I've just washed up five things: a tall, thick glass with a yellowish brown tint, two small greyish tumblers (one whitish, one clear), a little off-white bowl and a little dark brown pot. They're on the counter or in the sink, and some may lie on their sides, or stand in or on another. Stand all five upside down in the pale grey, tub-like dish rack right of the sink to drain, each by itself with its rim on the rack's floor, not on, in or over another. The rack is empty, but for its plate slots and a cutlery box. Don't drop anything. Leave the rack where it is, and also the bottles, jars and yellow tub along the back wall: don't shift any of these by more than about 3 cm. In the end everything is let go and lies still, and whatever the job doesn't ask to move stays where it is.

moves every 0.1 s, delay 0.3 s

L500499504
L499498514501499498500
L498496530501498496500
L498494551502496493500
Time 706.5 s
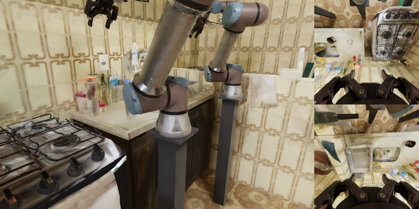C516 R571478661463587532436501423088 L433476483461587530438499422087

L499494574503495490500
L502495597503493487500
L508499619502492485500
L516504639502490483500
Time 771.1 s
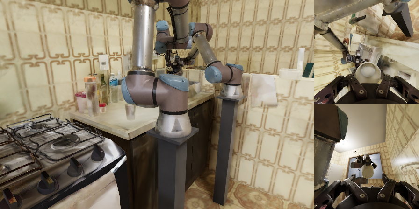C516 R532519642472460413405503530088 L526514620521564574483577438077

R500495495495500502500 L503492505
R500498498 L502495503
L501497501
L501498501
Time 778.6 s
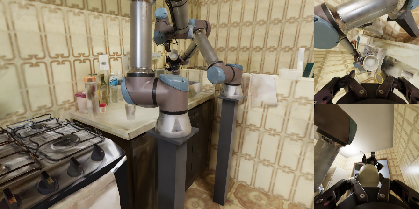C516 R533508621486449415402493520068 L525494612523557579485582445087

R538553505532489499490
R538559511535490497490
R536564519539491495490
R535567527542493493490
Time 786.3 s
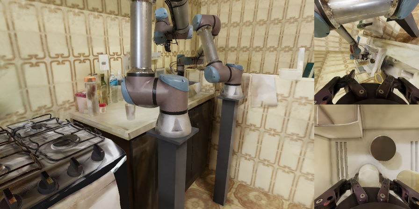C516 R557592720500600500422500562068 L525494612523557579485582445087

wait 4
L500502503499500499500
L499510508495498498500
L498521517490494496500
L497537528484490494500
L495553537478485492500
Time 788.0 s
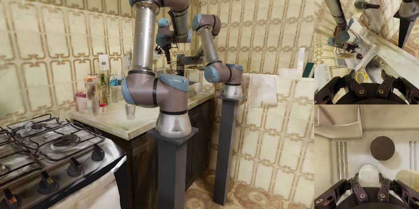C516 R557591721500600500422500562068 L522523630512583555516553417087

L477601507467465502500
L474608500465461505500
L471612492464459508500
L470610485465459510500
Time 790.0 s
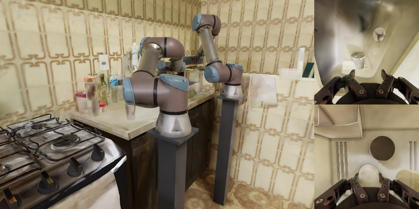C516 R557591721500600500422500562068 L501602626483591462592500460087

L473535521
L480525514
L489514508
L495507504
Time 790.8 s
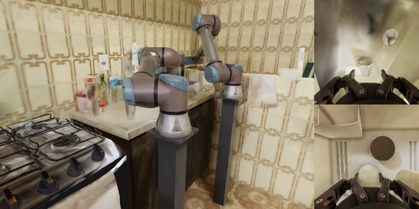C516 R557591721500600500422500562068 L494613631483591462592500460087

hold
R500500500501500500516 L499502500
R500500500501500500516 L497504500
R500500500501500500516 L495509499500498500500
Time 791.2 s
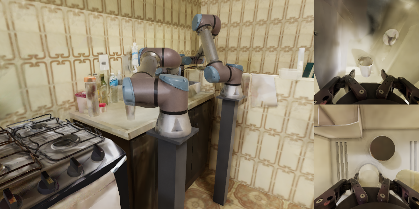C516 R557591721500600500422500562068 L494613632483591462592500460087

R500500500500500500516 L492514499
R499498500500500500516 L492517498
R499496500 L492518497500497500500
R499494500 L493519496
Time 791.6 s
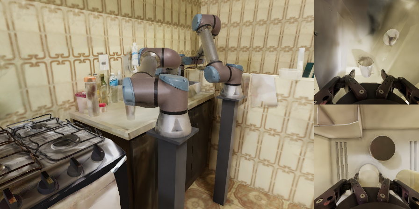C516 R557591721500600501422500562076 L493614632483591462592500460087

R499493501 L495520494
R500492501 L495521492
R500492501 L496521491
R500491501 L496521491
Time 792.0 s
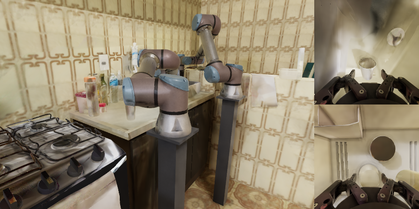C516 R557591720500600501422500562084 L491618631484591462592500462087

R500491501 L497521491
R500491501 L497521491
R500491501 L497521491
R500492501 L497518492
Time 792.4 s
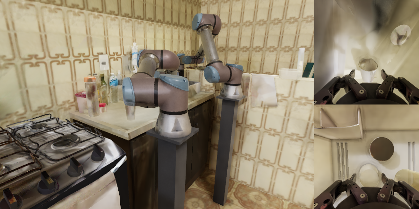C516 R557589720500600501422500562084 L490623629484591462593500462087

R500492501 L498516492
R500492501 L498511494
R500491501 L499508496
R500491501 L499505497500500500460
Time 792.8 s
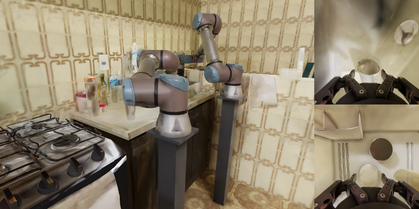C516 R557588720500600501422500562084 L489627627484591462593500463087

R500491501 L499503498500500500460
R500491501 L500502498500500500460
R500491501
R500491501 L500500499500500500460
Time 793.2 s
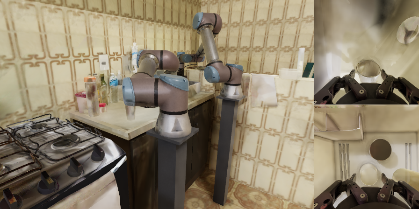C516 R557586721500600501422500562084 L489629627484591462593500463087

R500491501 L500500500500500500460
R500490501 L500494500500500500460
R500488500 L500488500500500500460
R499481498497500503500 L500473500
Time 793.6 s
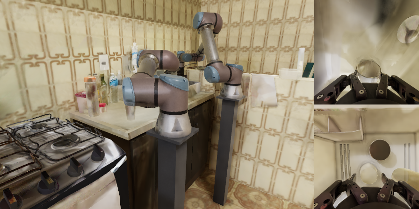C516 R557584721500600501422500562084 L489630626484591462593500462066

R498475495495500505500 L500459501
R497470491491500507500 L501449501
R496467487489500509500 L503444499502499499490
R495470486489500509500 L505449498504498498490
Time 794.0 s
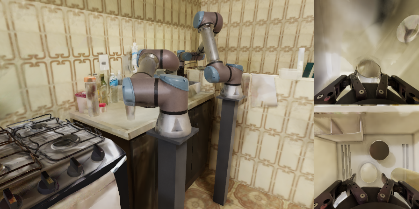C516 R557582720500600500422500562084 L489628626484591462593500462066

R495474487489500508500 L508456496506497498490
R496478488491500507500 L509464496508496497490
R496482489492500506500 L510470495509495497490
R497484490493500506500 L511473495510495496490
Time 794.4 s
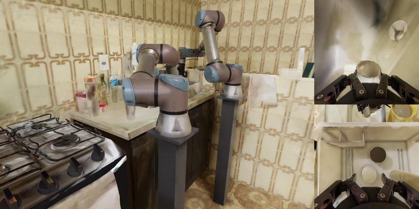C516 R557576718494600493422500562084 L489618626485591462593500463066

R497485490493500506500 L511475496510494496490
R496483487492499507500 L512472496512493495490
R495481485491499507500 L513468496514492495490
R493476480488499509500 L515460495518490493490
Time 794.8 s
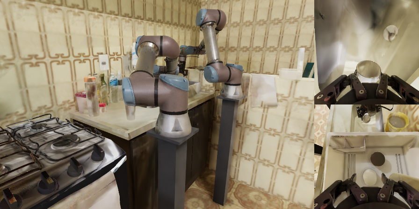C516 R555570714488598485422500562084 L491609624489594468594500466066

R492471475486500511500 L517452494521489492490
R491467470483500513500 L518445494524487491490
R490464467481500515500 L519440494526486490490
R489462464480500516500 L519437495527485490490
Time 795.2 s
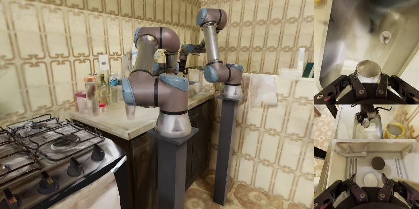C516 R555567711483596478421500562084 L494604623494597477596500472066

R488461463479500517500 L519435495528485490490
R488460461479500517500 L518433496528485489490
R487459461478500517500 L517433497528484489490
R487459460478500517500 L517432497528484489490
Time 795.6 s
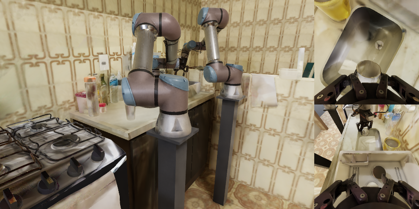C516 R552560704473590465421501561084 L498591622502600496598497482066

R487458460478500517500 L516432498528484489490
R487458459477500518500 L516431498529485489490
R487458458477500518500 L516431498529485489490
R487458458477500518500 L516431499529485489490
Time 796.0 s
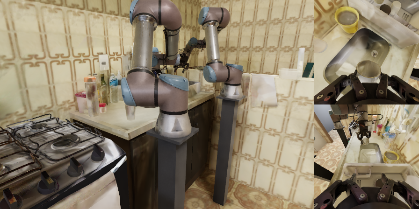C516 R549550693460575448421501561084 L502574621510597523599491495066

R487459458477500518500 L515431499529485489490
R487459458477500518500 L515431499528485489490
R487459458477500518500 L514430499528485489490
R487459457476500518500 L514430499528485489490
